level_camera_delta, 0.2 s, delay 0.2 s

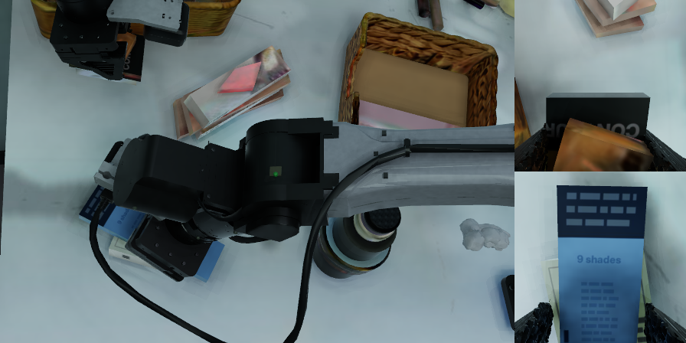R 51 688 229, -31 94 14, 42 0 91, 61. L -8 639 412, 34 94 -2, -6 0 -100, 52. Camera 733, 21 89 40, 97 -23 0

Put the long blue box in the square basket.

R501499500500500500486 L500500500500500500496
